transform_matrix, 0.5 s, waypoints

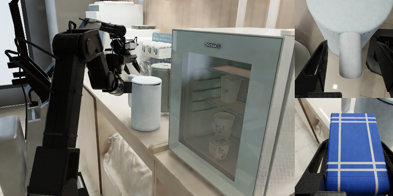R 308 121 215, 50 77 -39, 84 -55 0, 52. L 428 275 247, 19 -75 -63, -97 -24 0, 54. Camera -4 -720 494, 43 84 -33, 89 -45 1
right matrix: 0.215 0.836 0.504 0.308 0.325 -0.548 0.771 0.121 0.921 -0.002 -0.390 0.215; gripper: 0.052
left matrix: 0.154 -0.970 0.186 0.428 -0.615 -0.242 -0.751 0.275 0.774 0.001 -0.633 0.247; gripper: 0.054

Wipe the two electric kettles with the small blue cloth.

right matrix: 0.214 0.837 0.504 0.308 0.322 -0.548 0.772 0.122 0.922 -0.002 -0.387 0.217; gripper: 0.011
left matrix: 0.164 -0.971 0.173 0.431 -0.671 -0.238 -0.702 0.268 0.723 -0.001 -0.690 0.213; gripper: 0.055
